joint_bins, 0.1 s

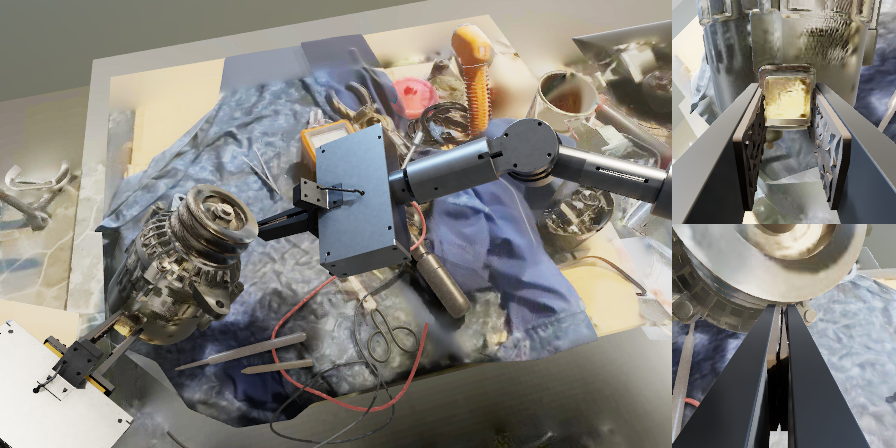R joints 146 -107 -123 -40 92 35 -69, 492 188 119, 19 86 -48, 98 -21 0, 0. L joints 101 64 -56 -97 44 4 -54, 419 370 100, 67 -48 -57, -72 -59 -36, 20. Camera 196 187 647, 47 -13 -87, -26 -97 0

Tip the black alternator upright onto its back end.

128 128 128 128 128 128 128 0 128 129 127 128 129 127 129 0
